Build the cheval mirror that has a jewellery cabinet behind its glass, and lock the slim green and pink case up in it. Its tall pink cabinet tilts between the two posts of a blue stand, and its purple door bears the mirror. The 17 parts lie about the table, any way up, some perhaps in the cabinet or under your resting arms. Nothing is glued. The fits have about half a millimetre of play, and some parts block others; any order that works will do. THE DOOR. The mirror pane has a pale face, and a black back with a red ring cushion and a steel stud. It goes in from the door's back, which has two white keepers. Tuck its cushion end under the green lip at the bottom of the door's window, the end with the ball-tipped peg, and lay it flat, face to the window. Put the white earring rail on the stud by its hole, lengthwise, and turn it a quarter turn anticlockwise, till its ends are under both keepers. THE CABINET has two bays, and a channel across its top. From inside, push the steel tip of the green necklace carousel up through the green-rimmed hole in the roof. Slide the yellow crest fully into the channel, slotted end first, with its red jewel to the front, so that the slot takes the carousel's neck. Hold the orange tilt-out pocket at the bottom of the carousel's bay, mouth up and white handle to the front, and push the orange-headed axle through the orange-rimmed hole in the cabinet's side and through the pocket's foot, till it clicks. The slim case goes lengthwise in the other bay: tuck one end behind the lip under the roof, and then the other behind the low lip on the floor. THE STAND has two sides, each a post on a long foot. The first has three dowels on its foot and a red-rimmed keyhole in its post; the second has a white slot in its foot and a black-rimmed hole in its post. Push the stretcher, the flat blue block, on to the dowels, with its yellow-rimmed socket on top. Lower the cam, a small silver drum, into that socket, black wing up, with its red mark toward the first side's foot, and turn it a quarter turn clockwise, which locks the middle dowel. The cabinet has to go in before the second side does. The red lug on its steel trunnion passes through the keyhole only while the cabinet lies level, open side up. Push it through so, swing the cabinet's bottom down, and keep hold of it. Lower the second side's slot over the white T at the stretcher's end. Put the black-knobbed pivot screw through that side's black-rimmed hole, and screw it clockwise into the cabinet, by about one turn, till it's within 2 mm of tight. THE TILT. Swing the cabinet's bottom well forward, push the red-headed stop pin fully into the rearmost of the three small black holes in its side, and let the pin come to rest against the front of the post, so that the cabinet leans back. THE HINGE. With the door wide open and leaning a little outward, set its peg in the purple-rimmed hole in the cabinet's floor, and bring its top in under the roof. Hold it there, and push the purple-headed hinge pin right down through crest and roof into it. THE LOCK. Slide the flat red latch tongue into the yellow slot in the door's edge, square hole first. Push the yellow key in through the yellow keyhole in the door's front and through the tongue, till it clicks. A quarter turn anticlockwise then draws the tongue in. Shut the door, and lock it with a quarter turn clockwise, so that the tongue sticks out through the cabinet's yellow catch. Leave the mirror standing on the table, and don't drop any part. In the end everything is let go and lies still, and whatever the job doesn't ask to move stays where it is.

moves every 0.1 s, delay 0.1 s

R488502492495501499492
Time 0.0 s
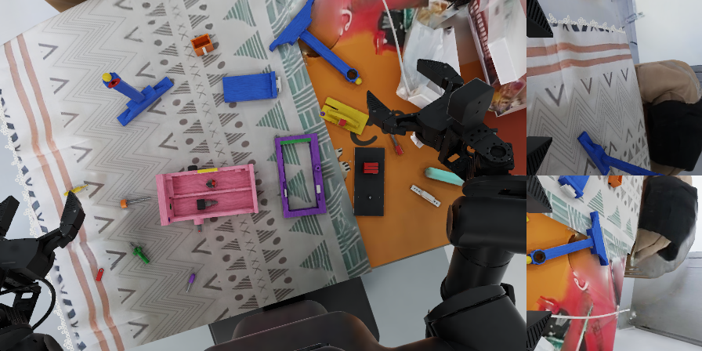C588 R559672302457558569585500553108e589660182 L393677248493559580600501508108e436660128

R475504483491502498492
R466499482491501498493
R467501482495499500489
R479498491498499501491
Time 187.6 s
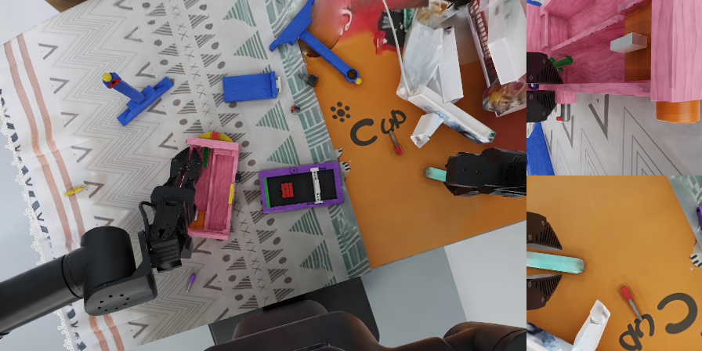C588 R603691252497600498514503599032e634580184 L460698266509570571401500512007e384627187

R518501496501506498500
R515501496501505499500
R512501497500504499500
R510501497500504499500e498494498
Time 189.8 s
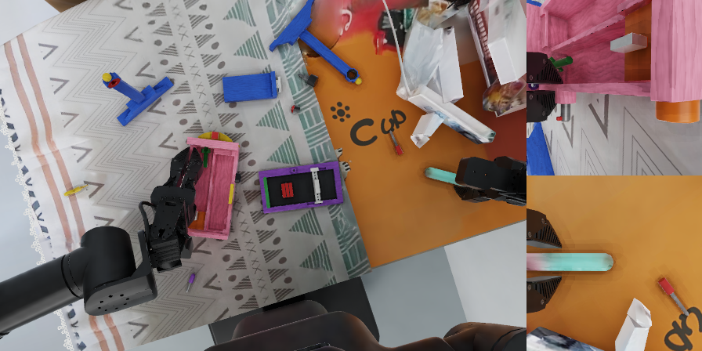C588 R613701249500600500526500597035e634581185 L460698266509570571401500512007e384627187

R499515500
R500509500
R500503500
R500500500500500500464
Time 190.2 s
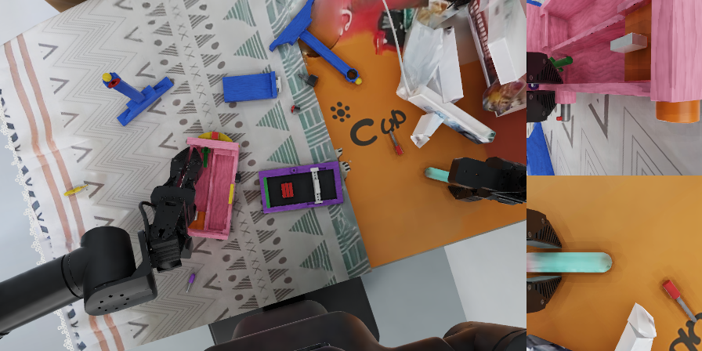C588 R613705249500600500526500597035e635583187 L460698266509570571401500512007e384627187

R500500501500500500464
R500500500500500500474
R500501500501500500477
R500501500500500500477
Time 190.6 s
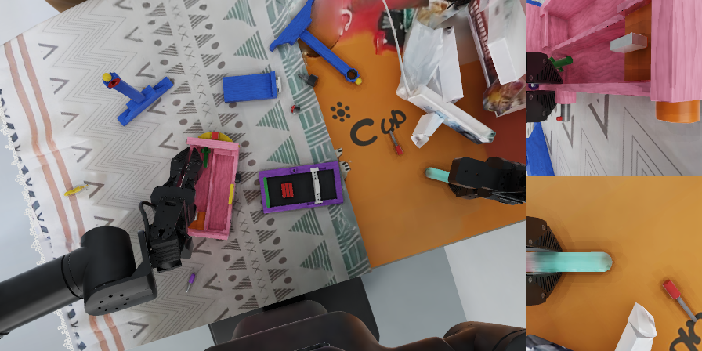C588 R613705249500600500526500597023e635583187 L460698266509570571401500512007e384627187

R500501500500500499477e501497505
R500492500
R499483500
R500478501
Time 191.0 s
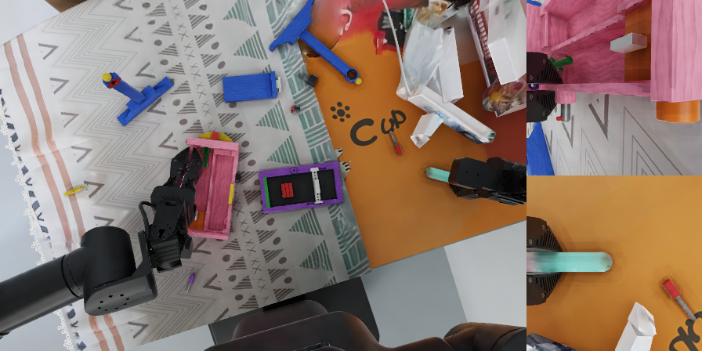C588 R613702249500600500526500597023e635581186 L460698266509570571401500512007e384627187

R500478501
R500486501
R499495501
hold
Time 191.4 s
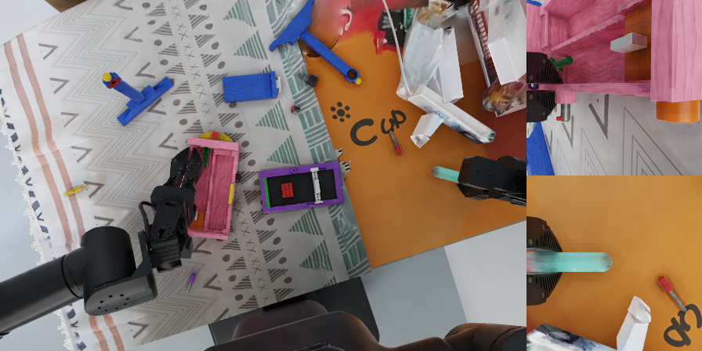C588 R613696250501600500526499597023e633579183 L460698266509570571401500512007e384627187

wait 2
L500500500499500500516
L500500500499500500516
L500498503501500500514
L499495506502500500506
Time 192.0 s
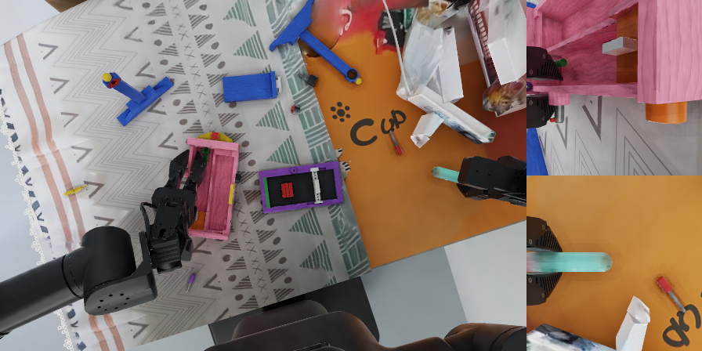C588 R613696249500600500526500597023e633579183 L461699264509571569401501513021e384627187

L499495505
L498495505
L498495506
L498495506
L497489500
L497483494
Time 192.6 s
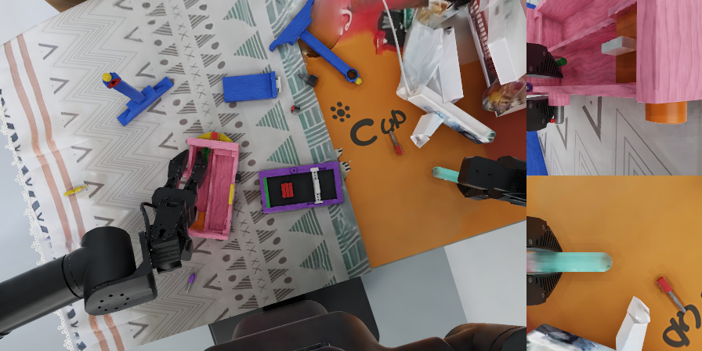C588 R613696249500600500526500597023e633579183 L461699264510571569401501513022e383626186

L496475487
L496470483
L497479492
L499489503
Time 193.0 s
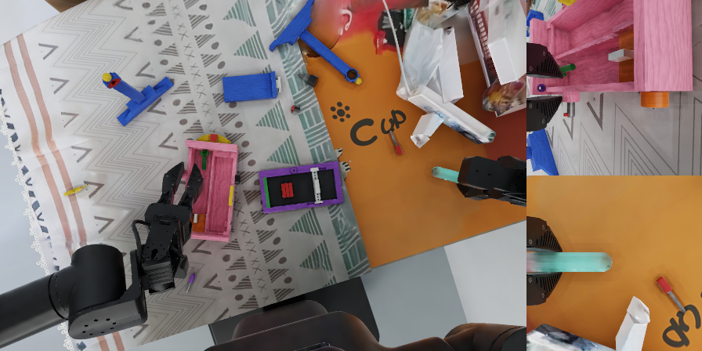C588 R613696249500600500526500597023e633579183 L460692256510572569401501513022e381624182

L498493507
L498493507
L498493507
L498493507
L498493507
L499495505
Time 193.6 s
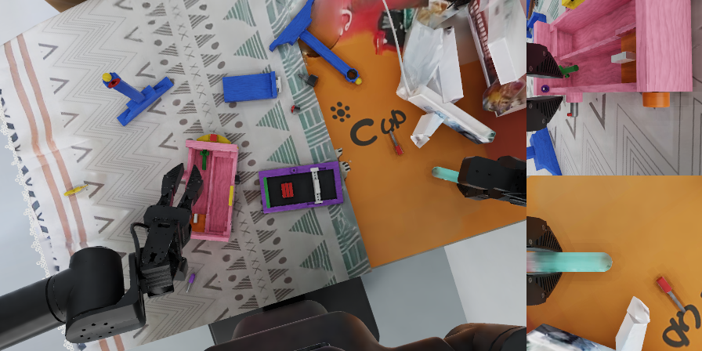C588 R613696249500600500526500597023e633579183 L459691257510571570401501513022e381623182

L499497503
L500498502
L500498502
L500498502
L500498502
L500498501
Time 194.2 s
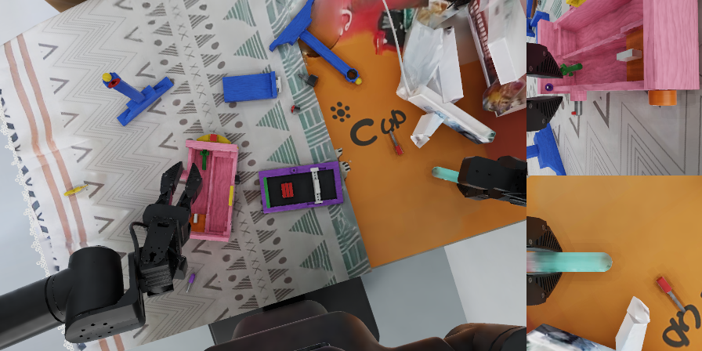C588 R613696249500600500526500597023e633579183 L459690258509570570401500513022e381623182

hold
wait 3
R487493502497501505490
R473486505495502509490
R470482513496502510490
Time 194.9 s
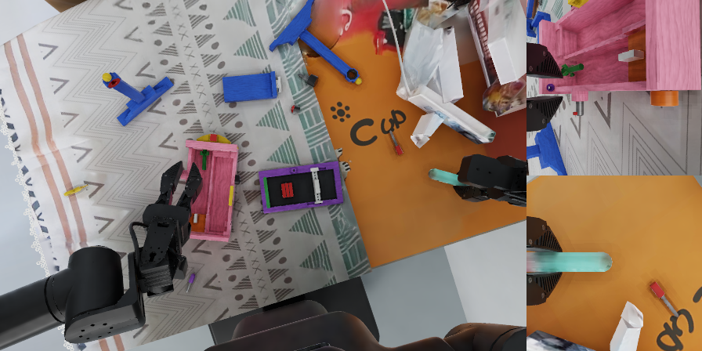C588 R607694249494600495528507596023e634580184 L459690258509570570401501513022e381623182

R481488510498501506490
R482489510498502506490
R473486508495503509490
R469483512495502510490
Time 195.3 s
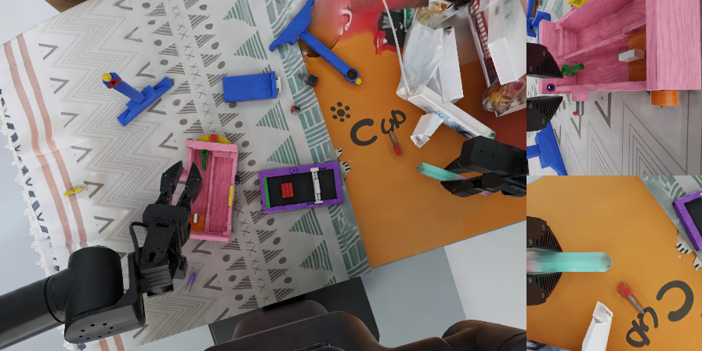C588 R597689251481598488529517594023e635583187 L459690258509570570401500513022e381623182

R482488510498501506490e503503513
R482488510498502506490e502502513
R475486508495503508490
R469483511495502510490
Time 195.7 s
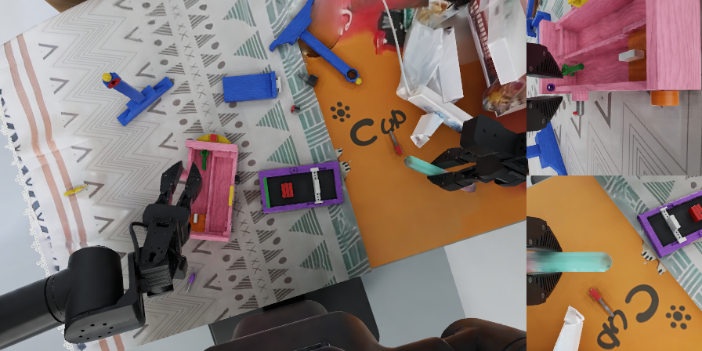C588 R587683254470594483530527592023e636586193 L459690258509570570401500513022e381623182

R481489509497501506490
R481489509497502506490
R473485508495503509490
R469482511495502510490
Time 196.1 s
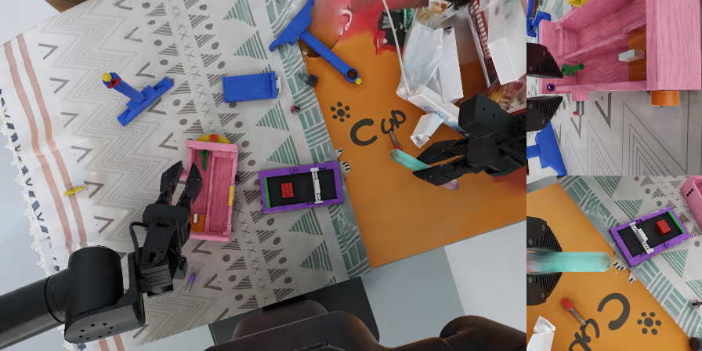C588 R576678256459588477529537589023e637589200 L459690258509570570401500513022e381623182

R481489509497501506490
R481489509497502506490
R474485508495503509490
R469483511495503510490
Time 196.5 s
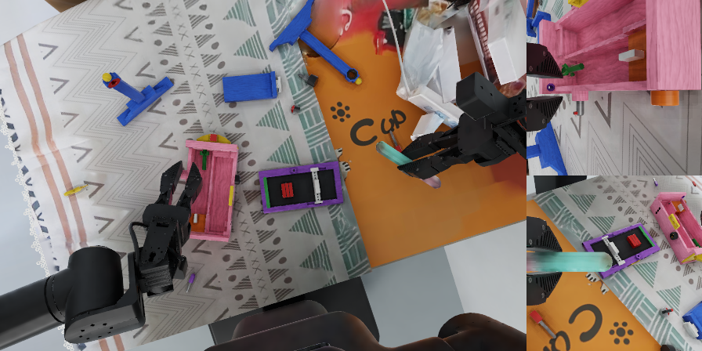C588 R566672258448581472526546585023e637592207 L459690258509570570401500513022e381623182

R482490508497502506490
R482490507497502506490
R473486507495503509490
R469483510495502510490e497498521
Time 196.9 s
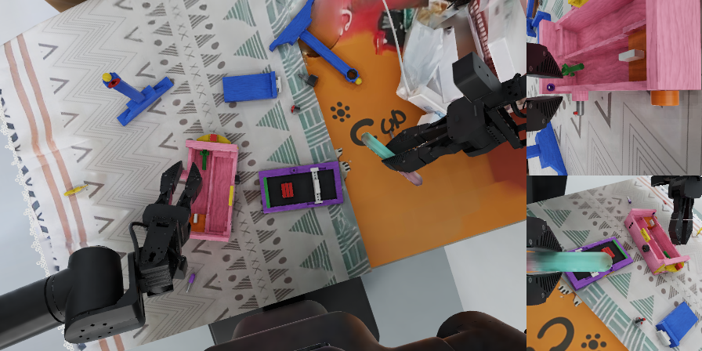C588 R555666261438572469523555581023e636593213 L459690258509570570401500513022e381623182

R482490507497502506490e498497514
R482491507496502506490
R474486508494503509490
R469484510495503510490
